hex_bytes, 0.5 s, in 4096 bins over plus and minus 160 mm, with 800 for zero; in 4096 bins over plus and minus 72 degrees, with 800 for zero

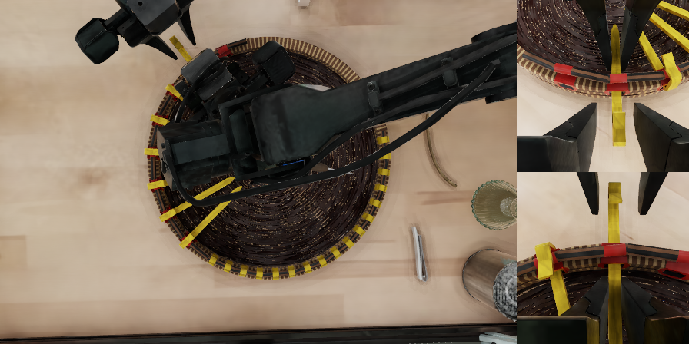R -60 659 114, -39 79 48, 78 0 63, 7. L -95 637 161, 40 77 -49, -78 1 -63, 25. Camera 701, 1 100 0, 100 -1 0

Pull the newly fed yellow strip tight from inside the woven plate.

7277FE767800800800FFF9407FA8D27FB80D7F7ADA
